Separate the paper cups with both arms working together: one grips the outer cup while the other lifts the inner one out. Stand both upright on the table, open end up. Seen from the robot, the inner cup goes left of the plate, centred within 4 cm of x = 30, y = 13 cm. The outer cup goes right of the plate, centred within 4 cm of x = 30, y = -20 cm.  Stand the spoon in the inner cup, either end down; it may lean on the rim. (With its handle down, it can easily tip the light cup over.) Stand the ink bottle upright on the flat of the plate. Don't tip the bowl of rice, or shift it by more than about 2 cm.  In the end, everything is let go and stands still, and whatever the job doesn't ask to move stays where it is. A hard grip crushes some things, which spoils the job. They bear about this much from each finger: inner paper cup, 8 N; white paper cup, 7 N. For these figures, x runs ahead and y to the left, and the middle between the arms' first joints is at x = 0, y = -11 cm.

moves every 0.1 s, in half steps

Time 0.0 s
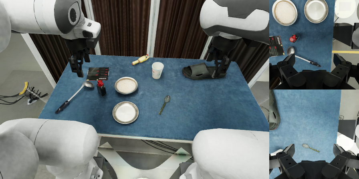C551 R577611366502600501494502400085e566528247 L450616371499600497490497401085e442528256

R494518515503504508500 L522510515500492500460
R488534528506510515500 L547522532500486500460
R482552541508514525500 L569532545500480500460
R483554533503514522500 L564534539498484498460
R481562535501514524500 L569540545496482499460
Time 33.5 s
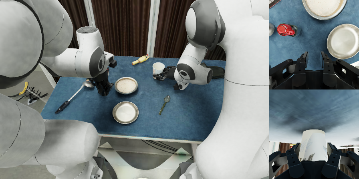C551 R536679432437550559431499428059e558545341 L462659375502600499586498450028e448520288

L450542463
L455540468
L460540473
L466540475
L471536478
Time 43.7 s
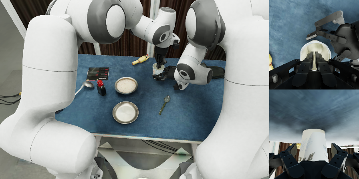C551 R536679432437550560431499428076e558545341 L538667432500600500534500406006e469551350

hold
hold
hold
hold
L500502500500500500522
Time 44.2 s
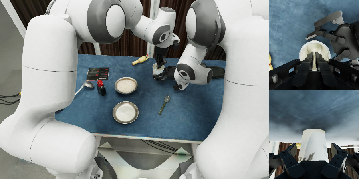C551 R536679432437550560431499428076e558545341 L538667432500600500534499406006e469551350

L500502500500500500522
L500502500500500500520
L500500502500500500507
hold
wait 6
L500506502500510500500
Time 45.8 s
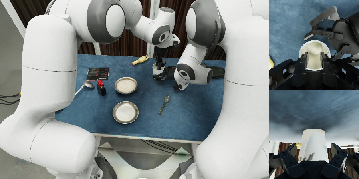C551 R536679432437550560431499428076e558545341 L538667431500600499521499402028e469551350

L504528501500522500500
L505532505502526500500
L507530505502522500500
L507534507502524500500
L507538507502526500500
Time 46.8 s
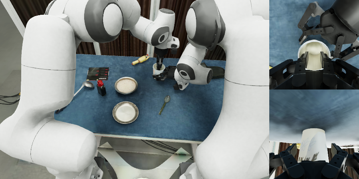C551 R536679432437550560431499428076e558545341 L538668431500600499487499401028e467551351

L500500500500500500500
L500500500500500500500
hold
hold
L502494498
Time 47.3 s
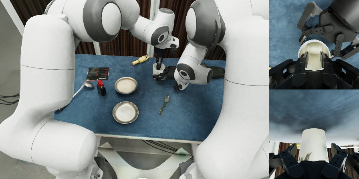C551 R536679432437550560431499428076e558545341 L537668431501600499485499401027e467552352

L500488498
L500480498
L498474500
L498468500
L498468500
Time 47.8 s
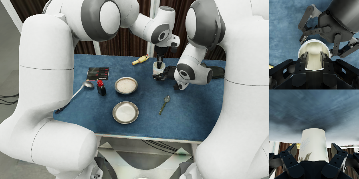C551 R536679432437550560431499428076e558545341 L538665431501600499484499401027e466550351

L498476500
L498486500
L500494498
hold
hold
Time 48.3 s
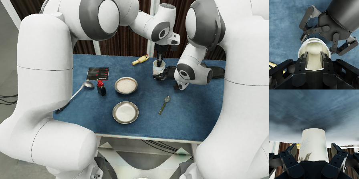C551 R536679432437550560431499428076e558545341 L537663431500600499484499401027e466549350

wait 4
L502498502
L503496504
R500500500500500500484 L503496504
R500500500500500500484 L503496504
R500500500500500500485 L503498504
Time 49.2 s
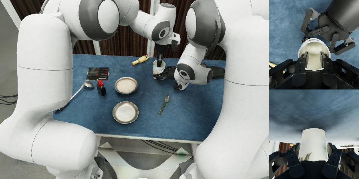C551 R536679432437550560431499428060e558545341 L538662431500600499484499401027e466549350

L503498504
hold
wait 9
L502498500
L502492500
L502484500
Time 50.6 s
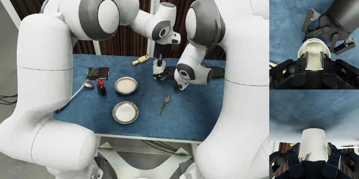C551 R536679432437550560431499428059e558545341 L538662431500600499485499401027e466549350

L500476502
L498468500
L496462501
L496456499
L493452497
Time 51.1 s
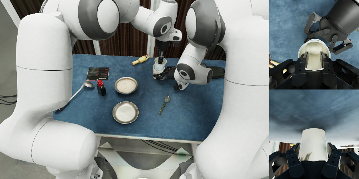C551 R536679432437550560431499428059e558545341 L539658432501600499486499401027e466549349

L491448495
L491450495
L489458495
L489464495
L489470495
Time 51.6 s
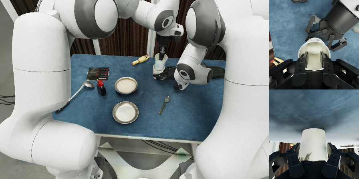C551 R536679432437550560431499428059e558545341 L539650432500600499487499401027e466546347

L491472495
L492472497
L490470497
L490470497
L490476497
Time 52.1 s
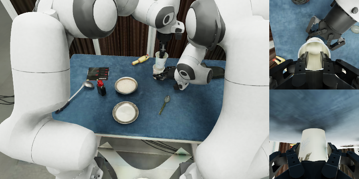C551 R536679432437550560431499428059e558545341 L539647432500600499487499401027e465545346

L490482497
L489488495
L489492495
L489492495
L489492495
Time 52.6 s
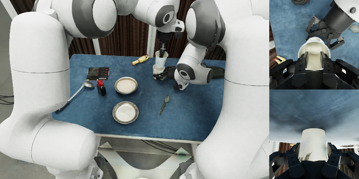C551 R536679432437550560431499428059e558545341 L539646432500600499486499401027e465544346

L491494495
L493496495
L495500493
L497502494
L499504496
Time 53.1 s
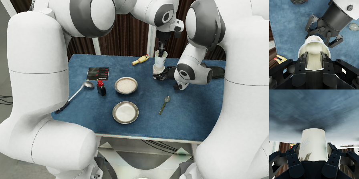C551 R536679432437550560431499428059e558545341 L538645431500600499485499401027e465543345

hold
hold
L503500504
L503500506
L503500504
L503500504
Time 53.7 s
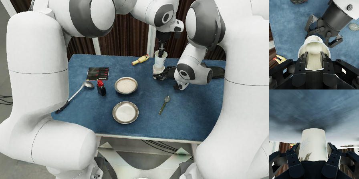C551 R536679432437550560431499428059e558545341 L538645431500600499485499401027e464543344

hold
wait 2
L477494483
L455486466
L455486466
L439488454500490502500
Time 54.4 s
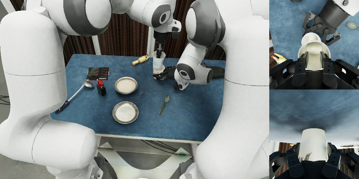C551 R536679432437550560431499428059e558545341 L534644429501600498486499401027e462540342

L431492445502478502500
L433498441502474502500
L424502436502466502500
L420504433503464504500
L424504436503464504500
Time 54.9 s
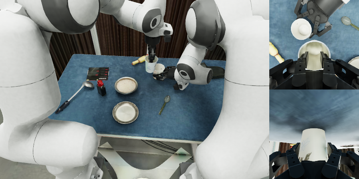C551 R536679432437550560431499428059e558545341 L522645419501600498502498400027e458532332

L422504436503462504500
L420504435502460502500
L425504440502462502500
L422502438502462502500
L422502436502462502500
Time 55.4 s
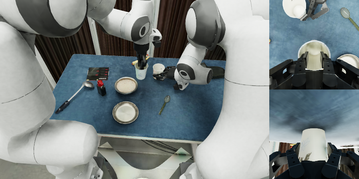C551 R536679432437550560431499428059e558545341 L508648409502600498525497403027e455526321

L429500442504464501500
L427500440505462503500
L426500438505460503500
L431500441502462502500
L429498442504462501500
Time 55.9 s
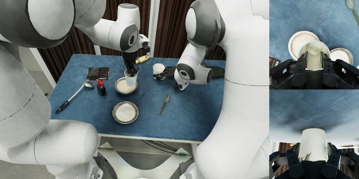C551 R536679432437550560431499428059e558545341 L495650398501600498547497412027e453523309

L427498442504462501500
L431498445504464501500
L431498443504464501500
L431498441504462501500
L435498445504464501500
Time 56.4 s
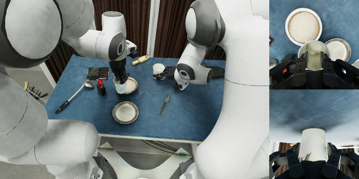C551 R536679432437550560431499428059e558545341 L482652387502600498566498425027e452521297

L431498443504464501500
L431498443504462501500
L436496447504464501500
L434504449504464501500
L432512451504462501500
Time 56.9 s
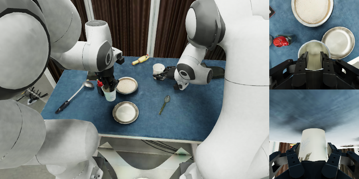C551 R536679432437550560431499428059e558545341 L469655377501600498581498441027e451521286

L444512462504468501500
L445526468502478502500
L452532477502488502500
L465530485502494502500
L473532492
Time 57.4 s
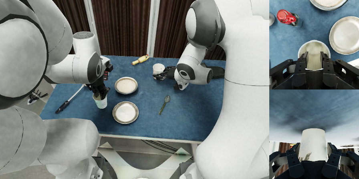C551 R536679432437550560431499428059e558545341 L458661370500600500588499452027e451521283

L478532499
L480534503
L485534506
L487534508
L494530511498506498500
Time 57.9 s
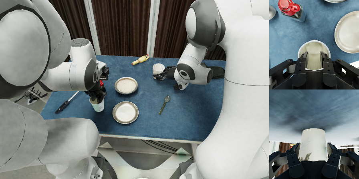C551 R536679432437550560431499428059e558545341 L454665368500600501589500454027e451521285

L498528512498506498500
L502528514496506499500
L504524514496506501500
L504526514496506501500
L504526516498506500500
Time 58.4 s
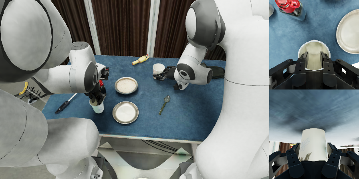C551 R536679432437550560431499428059e558545341 L453668368501600501589500454027e450520289

L504522516498506500500
L504520514496506501500
L504516514496506501500
L504512514496506501500
L504510516498506500500
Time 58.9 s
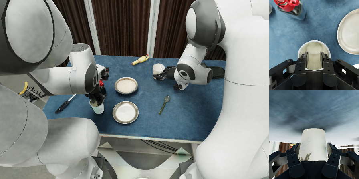C551 R536679432437550560431499428059e558545341 L453669368501600501589500454027e450520292

L504510516498506500479
L504508516498506500479
L504508514498504500481
L504504512
L501502508
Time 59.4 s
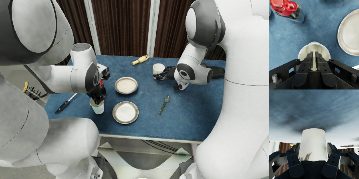C551 R536679432437550560431499428059e558545341 L454671370501600500587500451006e449520296

L500500500
L500500500
hold
hold
hold
